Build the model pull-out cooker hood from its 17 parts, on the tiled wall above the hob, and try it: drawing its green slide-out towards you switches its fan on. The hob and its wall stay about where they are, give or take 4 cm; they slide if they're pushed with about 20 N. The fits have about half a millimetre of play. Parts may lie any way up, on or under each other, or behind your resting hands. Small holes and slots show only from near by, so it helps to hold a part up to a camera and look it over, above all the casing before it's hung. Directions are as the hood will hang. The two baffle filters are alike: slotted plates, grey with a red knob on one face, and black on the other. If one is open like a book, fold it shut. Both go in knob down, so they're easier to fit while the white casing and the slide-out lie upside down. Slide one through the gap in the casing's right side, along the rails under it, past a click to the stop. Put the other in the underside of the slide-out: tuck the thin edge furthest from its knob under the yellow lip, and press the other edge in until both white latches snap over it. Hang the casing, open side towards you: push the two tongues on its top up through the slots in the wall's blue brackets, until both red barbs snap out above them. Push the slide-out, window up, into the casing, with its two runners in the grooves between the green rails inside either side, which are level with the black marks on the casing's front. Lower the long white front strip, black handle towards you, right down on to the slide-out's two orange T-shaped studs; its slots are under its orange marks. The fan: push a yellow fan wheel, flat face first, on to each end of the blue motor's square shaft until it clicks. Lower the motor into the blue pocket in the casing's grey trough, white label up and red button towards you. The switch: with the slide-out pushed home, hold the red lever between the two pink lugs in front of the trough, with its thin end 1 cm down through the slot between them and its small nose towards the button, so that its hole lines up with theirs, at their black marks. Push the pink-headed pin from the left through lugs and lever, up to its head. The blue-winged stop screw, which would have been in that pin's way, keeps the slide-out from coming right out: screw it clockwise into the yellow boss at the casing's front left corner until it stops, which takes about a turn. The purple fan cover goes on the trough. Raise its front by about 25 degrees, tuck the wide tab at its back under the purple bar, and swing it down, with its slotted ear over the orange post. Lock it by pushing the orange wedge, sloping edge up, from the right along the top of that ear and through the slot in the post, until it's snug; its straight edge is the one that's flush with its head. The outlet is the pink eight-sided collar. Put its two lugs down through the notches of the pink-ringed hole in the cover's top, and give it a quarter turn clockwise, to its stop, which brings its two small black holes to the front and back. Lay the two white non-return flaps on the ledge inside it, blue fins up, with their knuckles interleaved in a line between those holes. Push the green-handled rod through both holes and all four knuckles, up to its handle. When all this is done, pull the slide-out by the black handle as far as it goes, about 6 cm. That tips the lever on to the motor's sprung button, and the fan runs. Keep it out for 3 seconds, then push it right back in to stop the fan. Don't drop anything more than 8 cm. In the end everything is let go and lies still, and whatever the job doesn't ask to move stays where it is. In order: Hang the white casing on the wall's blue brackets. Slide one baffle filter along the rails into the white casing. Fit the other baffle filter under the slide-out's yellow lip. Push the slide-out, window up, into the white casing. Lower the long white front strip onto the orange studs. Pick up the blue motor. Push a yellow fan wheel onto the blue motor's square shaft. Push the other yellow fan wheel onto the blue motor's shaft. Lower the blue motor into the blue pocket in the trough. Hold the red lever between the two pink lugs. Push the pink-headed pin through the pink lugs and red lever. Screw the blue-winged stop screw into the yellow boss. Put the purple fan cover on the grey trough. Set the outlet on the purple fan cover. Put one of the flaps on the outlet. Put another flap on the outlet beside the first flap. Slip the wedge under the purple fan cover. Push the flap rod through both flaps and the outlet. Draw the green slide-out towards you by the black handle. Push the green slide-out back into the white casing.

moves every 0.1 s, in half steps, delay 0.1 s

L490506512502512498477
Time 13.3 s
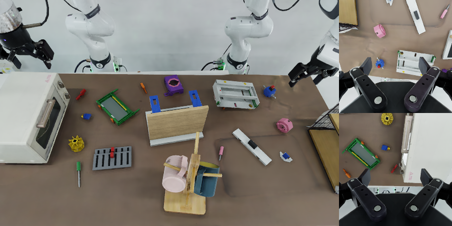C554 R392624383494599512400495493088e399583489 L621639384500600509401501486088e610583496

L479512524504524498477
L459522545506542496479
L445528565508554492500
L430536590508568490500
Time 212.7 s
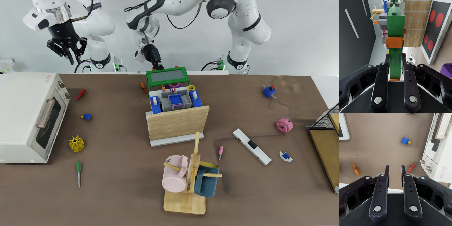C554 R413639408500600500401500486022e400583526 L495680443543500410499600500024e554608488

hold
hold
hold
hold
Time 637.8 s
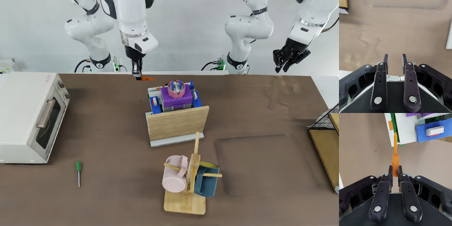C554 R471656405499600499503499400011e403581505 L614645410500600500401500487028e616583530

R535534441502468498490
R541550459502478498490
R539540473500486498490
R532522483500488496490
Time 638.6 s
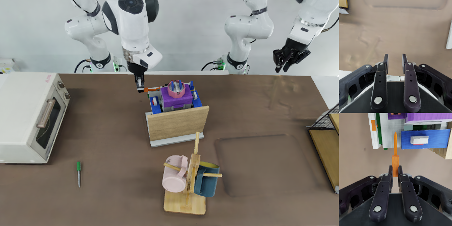C554 R474663395499600501517501401011e408583495 L614645410500600500401500487028e616583530

R520498498498492496490
R514500498500496496490
R510502498
R506504498
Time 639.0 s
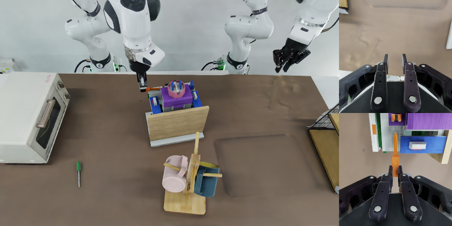C554 R476662395500600499521499402011e409583495 L614645410500600500401500487028e616583530

R504504500
R504502500
R504500502
R504498502
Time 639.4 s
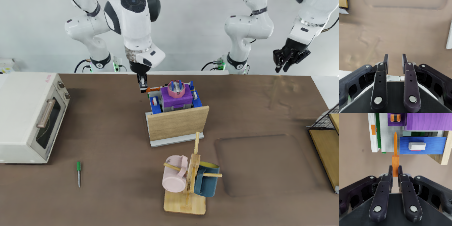C554 R476662395500600499521499402011e409583494 L614645410500600500401500487028e616583530

R502498502
hold
hold
hold
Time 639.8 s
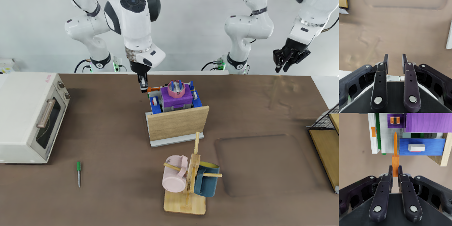C554 R477662395501600500520500402011e409583494 L614645410500600500401500487028e616583530

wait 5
R504502504
R508504504
R508504504
R508504504
R508504504
R508502504
R506502504
R504502502
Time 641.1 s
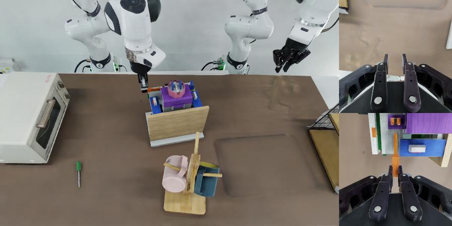C554 R477663395501600500521500402011e409583494 L614645410500600500401500487028e616583530

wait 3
R504500500
R506500500
R510500500
R512500500
R514498500
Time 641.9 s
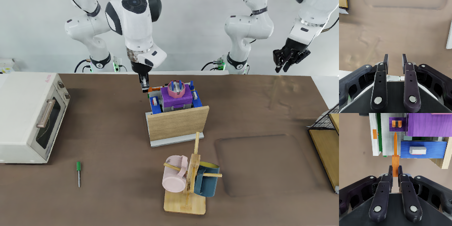C554 R478663396501600501521500402011e409583494 L614645410500600500401500487028e616583530

R514498500
R516498500
R514498498
R514498498
